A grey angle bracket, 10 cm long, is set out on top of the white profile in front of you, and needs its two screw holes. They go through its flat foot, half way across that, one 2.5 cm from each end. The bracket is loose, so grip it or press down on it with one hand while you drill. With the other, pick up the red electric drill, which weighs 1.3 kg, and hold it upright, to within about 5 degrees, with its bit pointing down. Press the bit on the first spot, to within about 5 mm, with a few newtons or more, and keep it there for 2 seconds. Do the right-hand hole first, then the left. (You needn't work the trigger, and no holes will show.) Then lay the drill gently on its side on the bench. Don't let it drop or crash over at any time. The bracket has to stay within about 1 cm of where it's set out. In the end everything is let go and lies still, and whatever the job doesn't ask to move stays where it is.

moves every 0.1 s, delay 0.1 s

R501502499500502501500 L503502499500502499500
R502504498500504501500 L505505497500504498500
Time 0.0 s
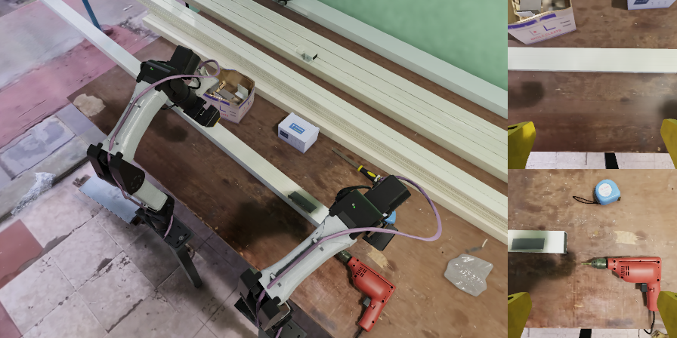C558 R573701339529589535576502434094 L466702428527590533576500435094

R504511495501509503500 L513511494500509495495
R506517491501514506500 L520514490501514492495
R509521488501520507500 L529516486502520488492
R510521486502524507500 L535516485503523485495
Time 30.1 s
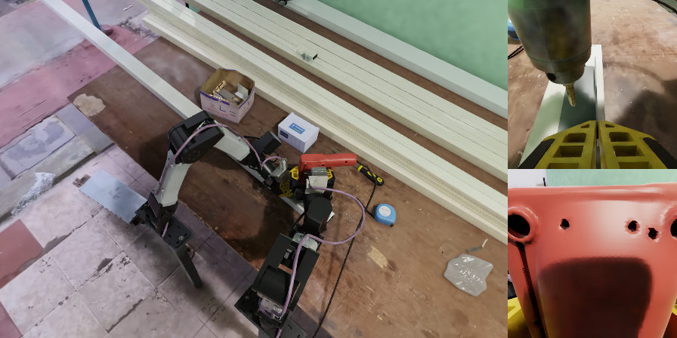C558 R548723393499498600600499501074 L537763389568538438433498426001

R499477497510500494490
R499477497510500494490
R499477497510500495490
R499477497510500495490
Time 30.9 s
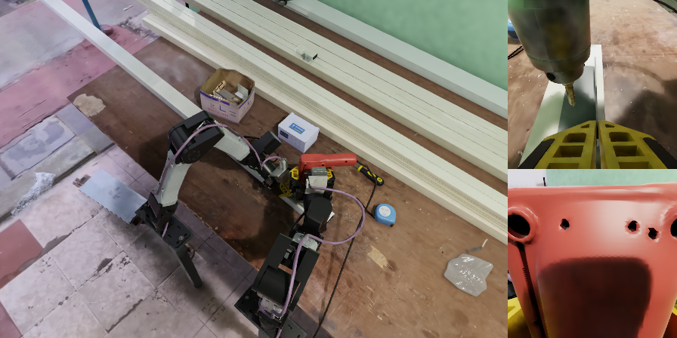C558 R548723393499498600600498501074 L537763389568538438433498426001

R498477498510500495490
R499477498510500495490
R499477497510500495490
R499477497510500495490
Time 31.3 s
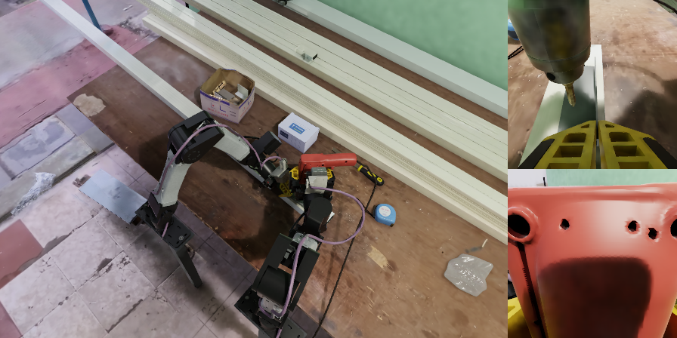C558 R548723393499498600600498501074 L537763389568538438433498426001

R498477498510500495490
R498477498510500495490
R499477498510500495490
R499477497510500495490
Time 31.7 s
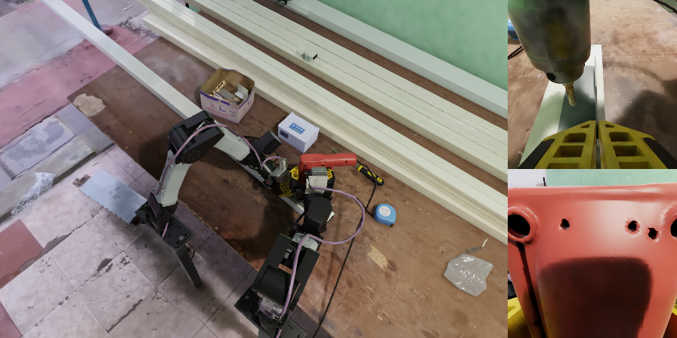C558 R548723393499498600600498501074 L537763389568538438433498426001

R499477497510500494490
R498477498510500494490
R498477498510500494490
R499477498510500494490
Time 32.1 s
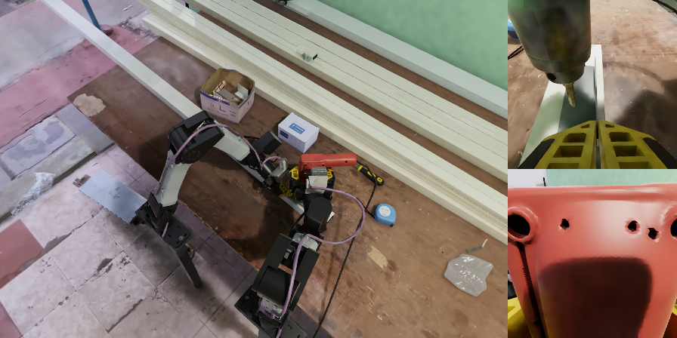C558 R548723393499498600600498501074 L537763389568538438433498426001

R499477497510500494490
R499477497510500494490
R499477498510500494490
R498477498510500494490
R499477498510500494490
R499477497510500494490
R499477498510500494490
R498477498510500494490
R499477498510500494490
R499477498510500494490
R499479497511500494490
R499481496511500494490
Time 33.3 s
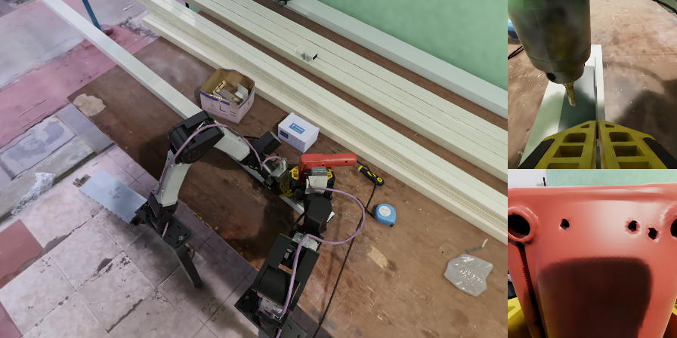C558 R548723393499498600600498501074 L537763389568538438433498426001

R499482495511501494490
R499485495511501494490
R499490495510500495490
R499494494509500495490
